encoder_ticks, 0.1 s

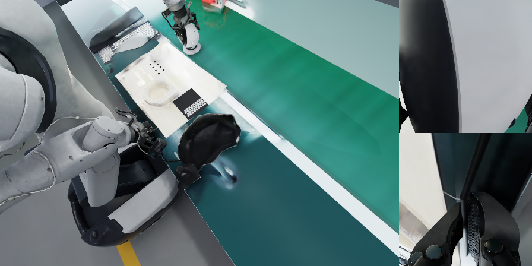R joints -146 -89 83 -137 -2 43 8, 142 -138 12, 44 26 -86, -88 -4 -47, 3. L joints -11 -81 39 -54 -157 40 33, 559 122 84, 17 -1 -99, 98 -11 17, 89. Camera 187 -578 625, 14 43 -89, 78 -60 -16
382,1036,2987,489,2030,2541,2134,3,1928,1129,2496,1437,260,2507,2426,89

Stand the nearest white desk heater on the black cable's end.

383,1039,2996,490,2035,2540,2139,0,1870,1167,2491,1339,246,2498,2452,47
